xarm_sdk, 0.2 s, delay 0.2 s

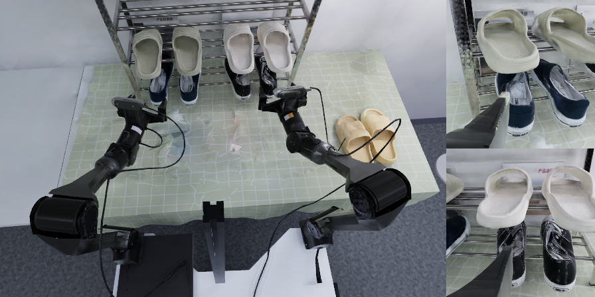R 409 -204 252, 99 9 -14, 9 -100 0, 99. L 405 213 245, 96 -23 -14, -23 -97 0, 100. Camera -148 11 907, 47 -3 -88, -7 -100 0
right.set_servo_cartesian([409.1, -203.9, 251.8, -178.4, -81.9, 3.7])
right.set_gripper_position(838)
left.set_servo_cartesian([404.5, 213.3, 245.0, -178.3, -81.8, -15.2])
left.set_gripper_position(844)

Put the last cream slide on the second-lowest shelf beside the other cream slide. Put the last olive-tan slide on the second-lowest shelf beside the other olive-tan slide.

right.set_servo_cartesian([407.9, -204.9, 255.6, -179.3, -82.7, 4.3])
right.set_gripper_position(850)
left.set_servo_cartesian([405.3, 215.5, 249.5, -176.3, -82.7, -16.6])
left.set_gripper_position(846)
